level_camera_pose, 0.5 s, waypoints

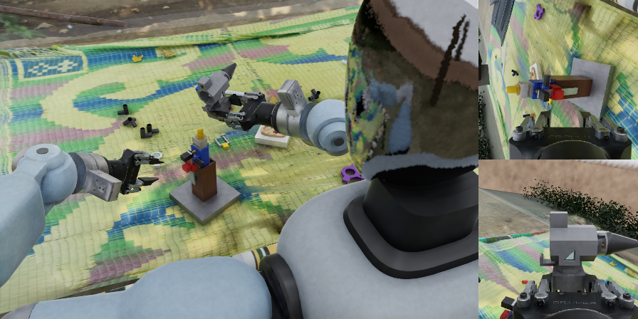R -49 591 856, -76 27 59, 54 -25 80, 43. L -185 690 748, 47 58 67, -32 82 -48, 39. Camera 883, 0 66 75, 100 0 0
R488648464424527559554475580043 L454672437547558567468582452039

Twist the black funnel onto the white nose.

R479648462430522568569494572000
